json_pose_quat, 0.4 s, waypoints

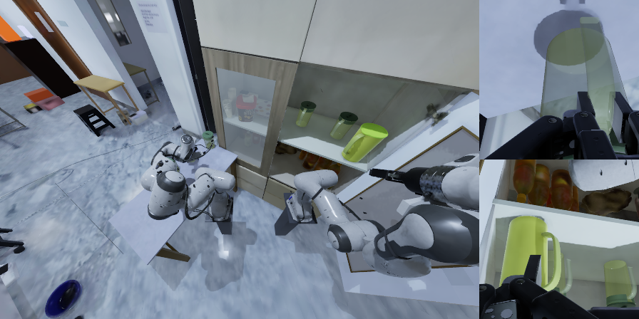R -164 -380 661, 62 -16 -76, 26 97 0, 89. L 331 579 204, 41 29 -87, -56 83 1, 21. Camera -454 136 1104, 63 2 -78, 2 -100 -1
{"right": {"position": [-0.164, -0.380, 0.661], "rotation": [0.341, 0.121, 0.931, -0.044], "gripper": 0.089}, "left": {"position": [0.331, 0.579, 0.204], "rotation": [0.245, -0.279, 0.925, 0.081], "gripper": 0.021}}

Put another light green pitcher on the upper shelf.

{"left": {"position": [0.360, 0.461, 0.305], "rotation": [0.252, -0.212, 0.943, 0.057], "gripper": 0.000}}
